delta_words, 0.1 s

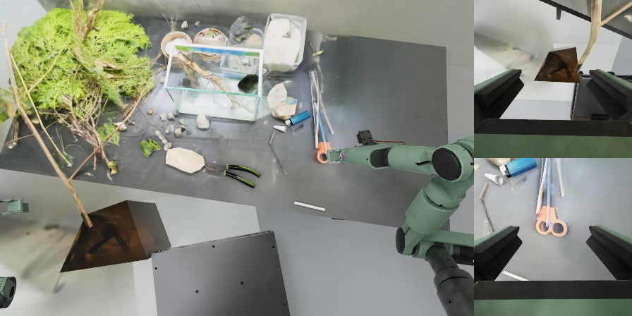R 296 721 163, -9 96 27, 99 5 15, 75. L -592 711 2, -2 100 0, 98 2 18, 75. Camera 825, 0 98 20, 100 0 0

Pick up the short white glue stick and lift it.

R left 2 down 1 near 4 ccw 2 L right 0
